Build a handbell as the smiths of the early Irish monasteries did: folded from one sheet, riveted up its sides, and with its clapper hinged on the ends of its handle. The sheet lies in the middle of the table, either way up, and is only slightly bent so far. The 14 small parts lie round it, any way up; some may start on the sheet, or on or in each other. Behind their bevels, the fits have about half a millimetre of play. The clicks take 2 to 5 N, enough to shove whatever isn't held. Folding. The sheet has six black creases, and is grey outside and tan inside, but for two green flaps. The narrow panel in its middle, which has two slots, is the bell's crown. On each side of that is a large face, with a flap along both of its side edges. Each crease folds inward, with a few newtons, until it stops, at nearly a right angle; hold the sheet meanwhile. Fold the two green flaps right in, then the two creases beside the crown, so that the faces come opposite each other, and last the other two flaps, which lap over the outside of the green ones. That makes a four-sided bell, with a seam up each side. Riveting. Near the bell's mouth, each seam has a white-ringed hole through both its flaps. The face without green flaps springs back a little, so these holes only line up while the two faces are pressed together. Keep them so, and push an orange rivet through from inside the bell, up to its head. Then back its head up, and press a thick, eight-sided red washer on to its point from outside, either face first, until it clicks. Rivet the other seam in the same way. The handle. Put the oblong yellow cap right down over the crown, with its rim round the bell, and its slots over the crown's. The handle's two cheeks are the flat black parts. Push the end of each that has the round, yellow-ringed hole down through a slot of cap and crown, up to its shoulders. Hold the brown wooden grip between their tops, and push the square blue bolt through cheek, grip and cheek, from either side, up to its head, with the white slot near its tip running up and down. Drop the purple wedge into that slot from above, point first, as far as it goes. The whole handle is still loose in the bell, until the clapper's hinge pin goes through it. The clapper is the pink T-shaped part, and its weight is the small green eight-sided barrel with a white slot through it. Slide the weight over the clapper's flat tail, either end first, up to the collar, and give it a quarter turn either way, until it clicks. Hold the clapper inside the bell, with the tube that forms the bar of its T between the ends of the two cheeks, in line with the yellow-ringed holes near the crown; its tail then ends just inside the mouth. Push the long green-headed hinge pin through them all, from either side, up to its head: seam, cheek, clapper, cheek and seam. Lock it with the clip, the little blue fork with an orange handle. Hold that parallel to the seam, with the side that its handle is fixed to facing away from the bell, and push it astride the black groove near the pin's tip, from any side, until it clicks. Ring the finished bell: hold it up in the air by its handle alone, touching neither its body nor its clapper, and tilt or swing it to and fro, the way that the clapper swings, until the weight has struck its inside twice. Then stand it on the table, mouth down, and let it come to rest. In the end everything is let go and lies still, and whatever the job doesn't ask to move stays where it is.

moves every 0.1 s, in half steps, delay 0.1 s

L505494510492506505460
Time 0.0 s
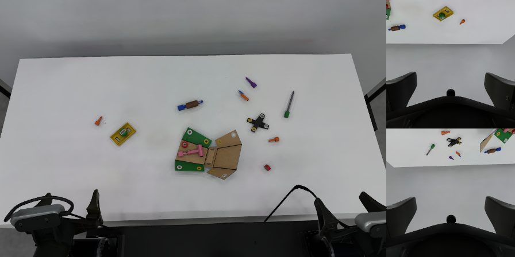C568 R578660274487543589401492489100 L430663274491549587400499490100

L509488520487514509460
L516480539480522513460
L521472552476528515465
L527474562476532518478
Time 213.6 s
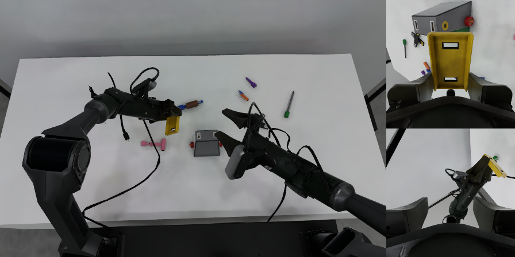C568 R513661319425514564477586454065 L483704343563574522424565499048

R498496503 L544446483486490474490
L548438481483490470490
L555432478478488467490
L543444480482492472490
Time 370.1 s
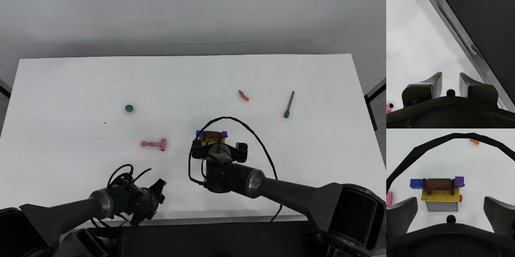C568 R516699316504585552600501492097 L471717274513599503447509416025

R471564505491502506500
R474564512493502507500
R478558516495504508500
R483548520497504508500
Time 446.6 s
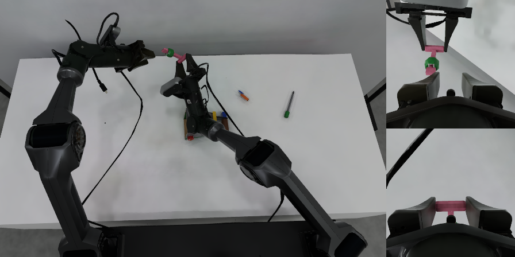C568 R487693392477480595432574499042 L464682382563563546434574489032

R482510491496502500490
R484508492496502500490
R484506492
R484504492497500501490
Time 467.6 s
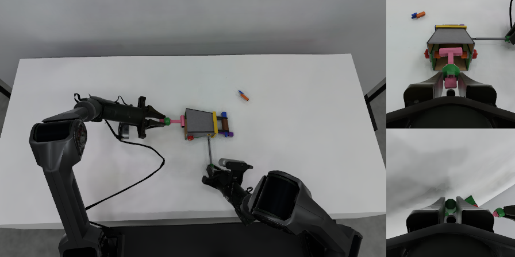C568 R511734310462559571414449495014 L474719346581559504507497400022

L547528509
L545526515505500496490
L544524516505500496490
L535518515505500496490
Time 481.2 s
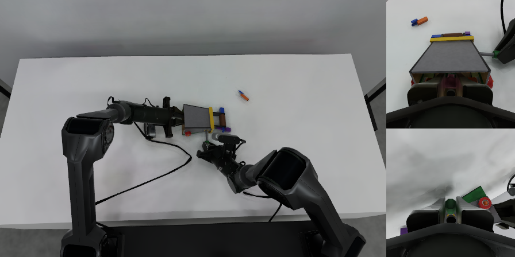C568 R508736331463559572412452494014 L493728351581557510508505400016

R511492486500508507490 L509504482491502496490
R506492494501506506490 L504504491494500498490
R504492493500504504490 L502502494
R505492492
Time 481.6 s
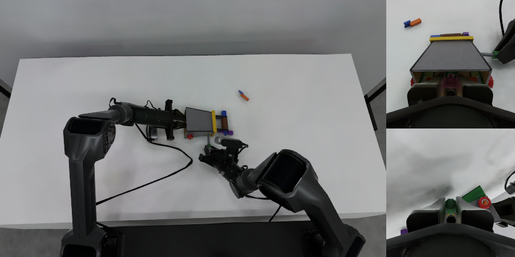C568 R509736328463559572413451496014 L494728349582556507506502400016

R506492487501502503490
R504492486 L498502503
R505492489 L496500507
R503492495 L495500508
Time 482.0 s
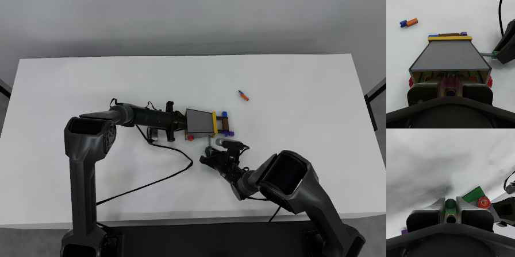C568 R510736326463560571413451496014 L495729347583556505506500400016

R501492498 L494500510
R501492498 L494500510
R503492499 L494500510
R503492499 L494502510
R502492501 L493502507
R501494503 L493502507
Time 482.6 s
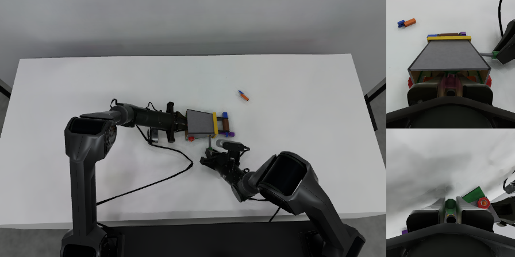C568 R510736325463560571413451496014 L495729346583556504505499400016

R501494503 L492502509
R500494504 L492502509
R500494504 L492502509
R500494504 L494502510
R500494504 L495502508
R498496503 L493502507
R499496502 L495502508
R499496502 L495502508
R499496502 L495502508
R499496502 L496502507
R499496502 L496502507
R499496502 L494502506
L496500507
L497500505
L498502503
L498500503
L498500503
L498502503
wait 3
L502498501
L504498498
L506498494
L507496493
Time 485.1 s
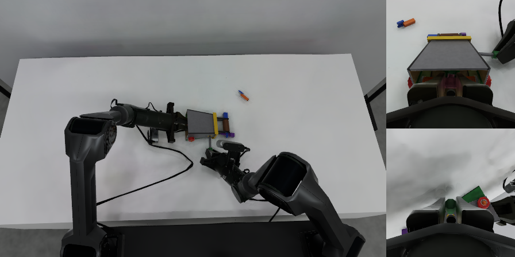C568 R510735325463560571413451497014 L495729346583556504505499400016

R500500514 L506496494
R503500528 L505496496
R503500540500502500490 L505498496
R503500547 L503498495
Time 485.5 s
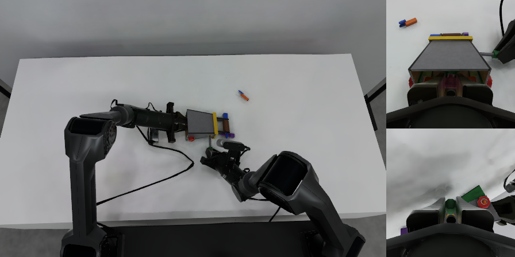C568 R510735326463560571413451496014 L495729347582556506507500400016

R502500549 L505498489
R505500548502506501490 L508500484501506498490
R506498547501508503490 L513500480499508497490
R506498542500510504490 L514500478499510497490
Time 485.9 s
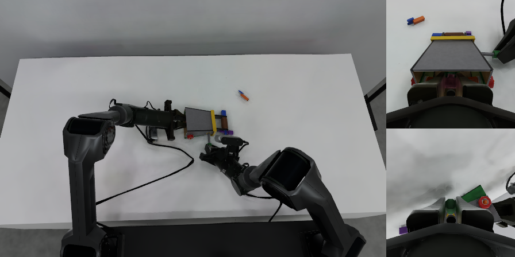C568 R510735330462560570412453493014 L494729349581557510511501401016

R508498543500512504490 L515498476498510496490
R509498546501512506490 L516498475498510496490
R510498551500512507490 L517498473498510496490
R510498554500514507490 L517498473498510496490
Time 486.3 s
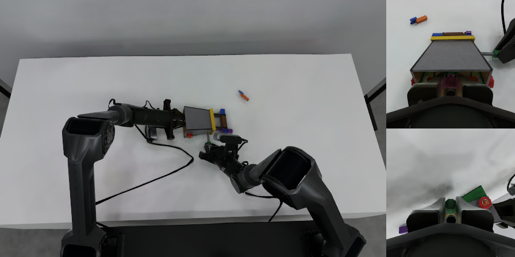C568 R509735331462560570412454492014 L493729350581557511512502401016

R511498553500514507490 L520498472498512496490
R513498546499516509490 L522498469498514496490
R515498543499516509490 L523498467496514495490
R513498542499516509490 L524498466496514495490
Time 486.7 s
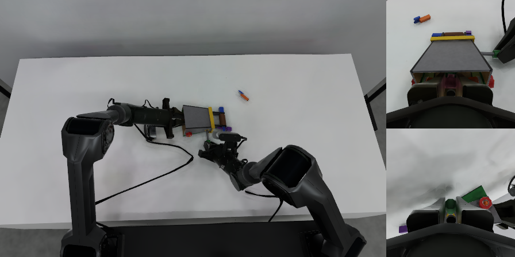C568 R509735332462560570411455490014 L492728352581558513513503401016

R513498542499516509490 L524498466496514495490
R515498540499516509490 L524498466496514495490
R515498540499516509490 L524498466496514495490
R515498540499516509490 L524498466496514495490
R515498540499516509490 L524498466496514495490
R515498540499516509490 L524498466496514495490
R515498540499516509490 L524498466496514495490
R515498540499516509490 L524498466496514495490
R515498540499516509490 L524498466496514495490
R515498540499516509490 L524498466496514495490
R515498540499516509490 L524498466496514495490
R515498540499516509490 L524498466496514495490
R500500500500500500490 L500500500500500500490
hold
R502500504 L503500495
R501500506 L503502492
R501500506 L502502494
R501500506 L502502494
R501500506 L502502494
R501500506 L502502494
R501500506 L502502494
R501500506 L502502494500502500514
R501500506 L502500497500502500509
R502500504 L501500498500502500506
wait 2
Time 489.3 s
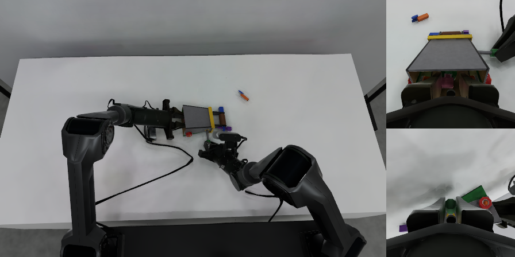C568 R509735332462560570411455490014 L492729351580558512513502401026

hold
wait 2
L479494499
L457488496
L439484494
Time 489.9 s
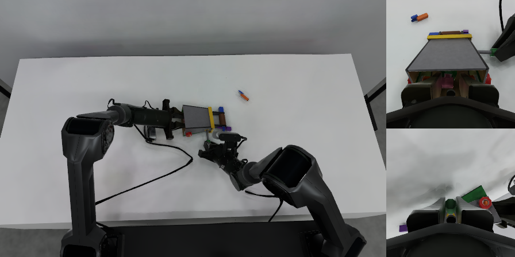C568 R508735332461560570411455490014 L491729350580558511512502401026

R503502502 L429480492
R506502502500502500514 L444484498
R502504497499498497511 L465488506
R493506486500492496508 L483482522507492500500
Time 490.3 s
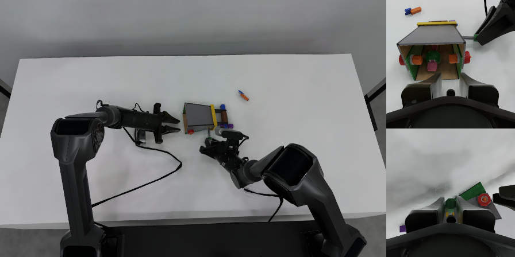C568 R510733336463558573413451495024 L484729346581559506509498400026

R492514478497490493500 L488480526507492500500
R495516478495492492500 L488482526507492500500
R496516481495492492500 L488482526508492498500
R499516483494494494500 L488486523507492500500
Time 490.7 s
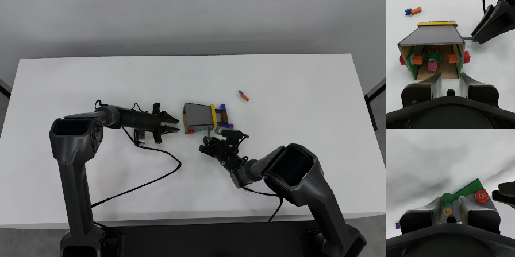C568 R509733336463557573413452493024 L484728346581559507509499400026

R501514487496496495500 L491490518504494500500
R507502481 L467486522507490507500
R512490474 L442482527511486516500
R510486480 L445486522509488515500
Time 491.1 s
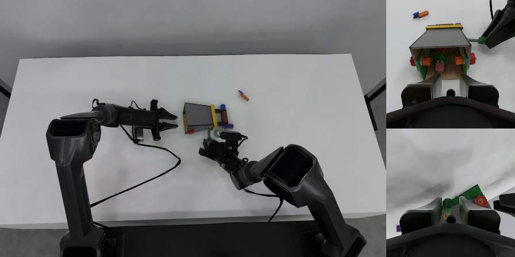C568 R510734332462560571411454491024 L480725350579560514514504401026

R510482488 L438486519510488518500
R511480490 L428486516509488520500
R515480488 L421482516511486524500
R512484493 L439488513509490520500
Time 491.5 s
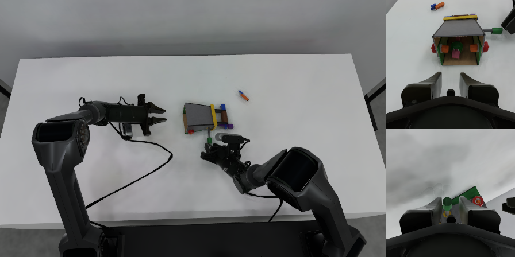C568 R511732329462560570411455490024 L469721354572566523521512403026

R514486504501504498540 L437488509509488520500
R516488515501502491540 L429484507509486520500
R521490518501500487540 L419480507509486523500
R520494517500502488540 L435486508507490519500
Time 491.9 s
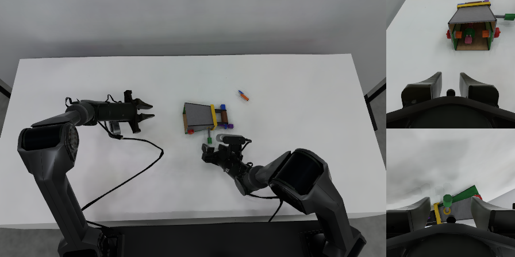C568 R512731328463562569410458489065 L460718355564570531526518405026

R522492521500500486528 L435484506508488522500
R524488525497498482511 L429482500508486522500
R528486527498496477500 L419478500508484524500
R521486523499498483500 L435484501507488519500
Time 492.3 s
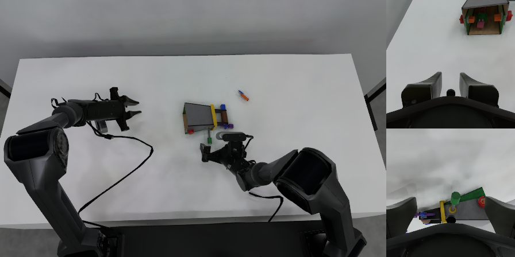C568 R515731329467566567406468486098 L449713357554575540530527409026

R520486520498496484500 L433484500507488519500
R520486517496492483500 L428480494508486522500
R523484520493490481500 L419474493508484524500
R518484516495494485500 L434480496506486520500
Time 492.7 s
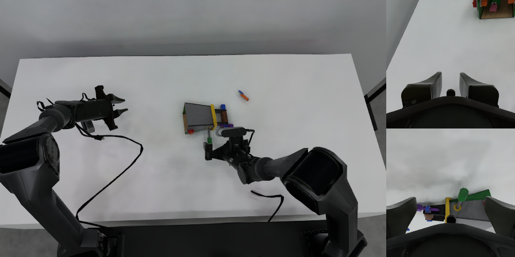C568 R518730331471571564404478481098 L438709357543577547534534413026

R515484514494492487500 L433480493506486520500
R513482513493488488500 L428478490508484522500
R513480513493484486500 L419472486508484524500
R510482514494490491500 L437480491505488518500
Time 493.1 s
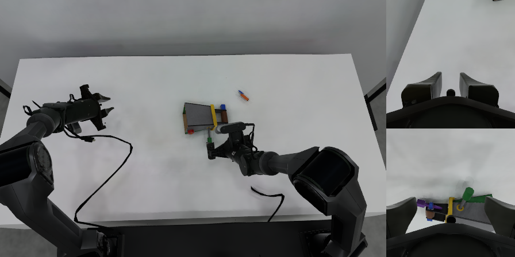C568 R520728331473576559405487473098 L427704356531579554537542417026

R507480512492482490500 L435478487506488520500
R505476510490476489500 L430474483506486523500
R499472513489466491500 L449482486505488518500
R491470513488462492500 L467492493501492513500
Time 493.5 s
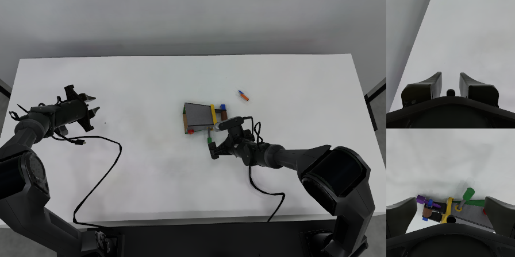C568 R521726331471581550408492461098 L417700354519579559539549422026

R485472516489460498500 L485502497500498507500
R481476519491456499500 L494504498
R473476523492456505500 L494504498
R471478527493458507500 L496504500
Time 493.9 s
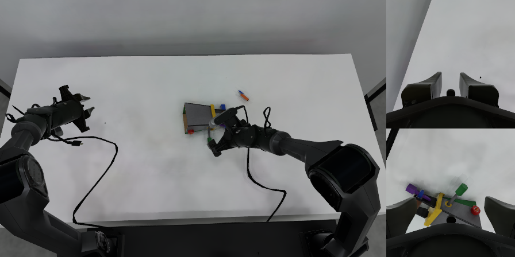C568 R517722334461585536423491437098 L414699353516579560539550423026

R471484527496456509500 L496502500
R470486528496458514500 L497502501
R469486533499458516500
R472486537501458517500
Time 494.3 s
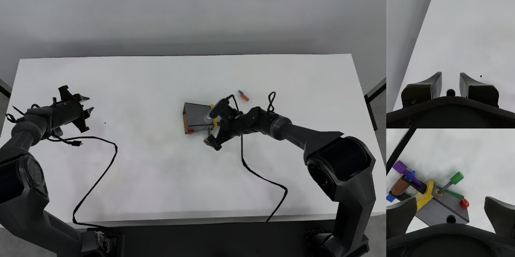C568 R512720338449583524442487420098 L414699353515579560539551423026

R472486537503458518500
R473486538503460521500
R478486538506462523500
R481484538508462524500
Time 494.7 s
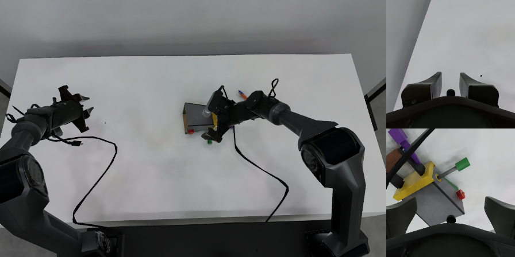C568 R508719343439578513462486409098 L414699353515579560539551423026

R483484534512462526500
R486482534512464526500
R487482532515466529500
R489482531515466529500
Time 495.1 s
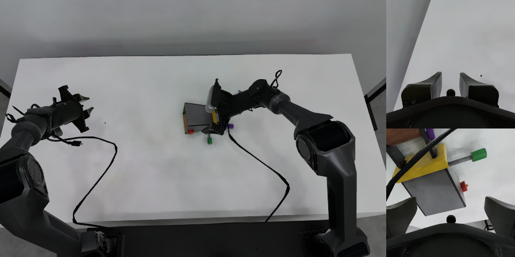C568 R505717348427568502488490401098 L414699353515579560539551423026

R486486529517468530500
R485490526518468531500
R482500517514480523500
R482506510506490516500
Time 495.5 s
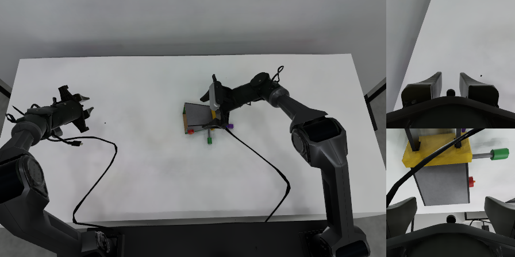C568 R503718351419559495505498400098 L414699353515579560539551423026

R484506506501496510500
R483504504500498507500
R484502502498498506500
R483502501498498506500
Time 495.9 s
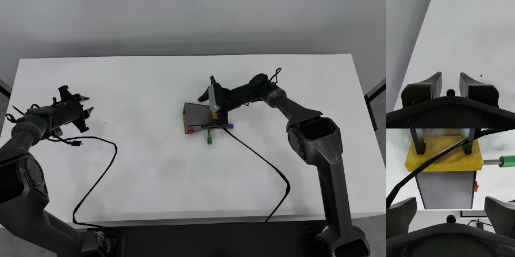C568 R501720352418557494508501400098 L414699353515579560539551423026

R483502501500500507500
R484500502500500507500
R489498502498500506500
R492496505
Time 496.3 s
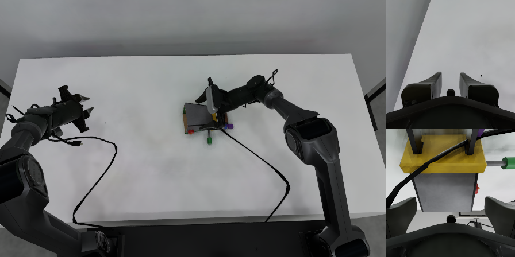C568 R499722352417556493510502401098 L414699353515579560539551423026

R494492506
R495490504
R495490504
R495490504
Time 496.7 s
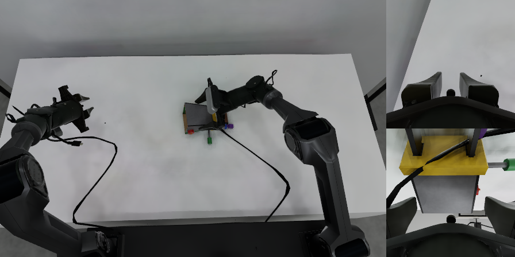C568 R499723352417556493510502401098 L414699353515579560539551423026

R496492502
R497494501
hold
hold
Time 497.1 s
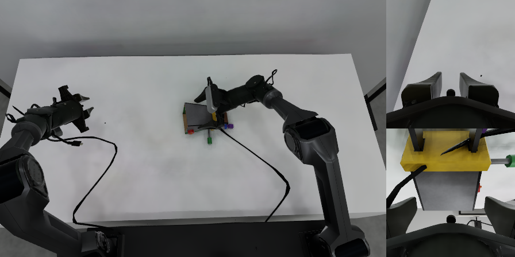C568 R499721352416554493510502400098 L414699353515579560539551423026

hold
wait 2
R503506507
R506510513
R492522509
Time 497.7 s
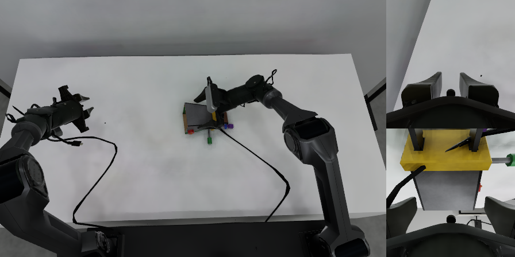C568 R498722353416554492510501400098 L414699353515579560539551423026

R482532503501498498500
R479534499
R479532499
R481522500
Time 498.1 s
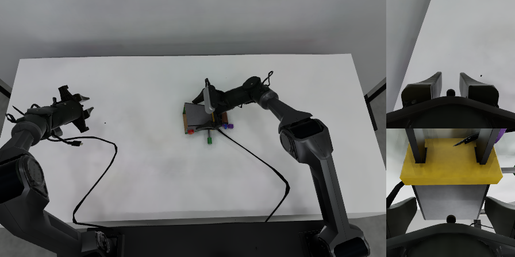C568 R496726353416554491511500401098 L414699353515579560539551423026

R486516503
R491508506
R496504507
R497502508
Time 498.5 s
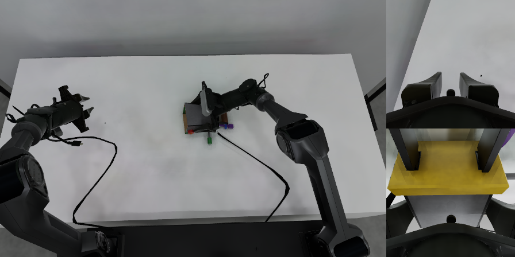C568 R494729352416554490512500401098 L414699353515579560539551423026

R498502506
R498502506503504499460
R498502506503504499460
R500502504503502499460
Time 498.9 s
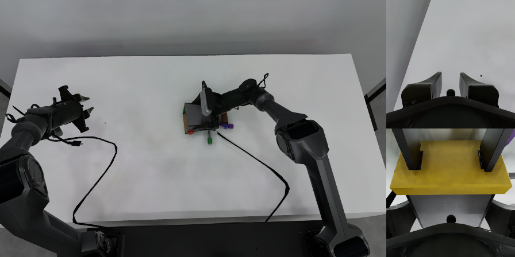C568 R494729353416554491511501401089 L414699353515579560539551423026

R501502503503502499460
R501502503503502499460
hold
hold
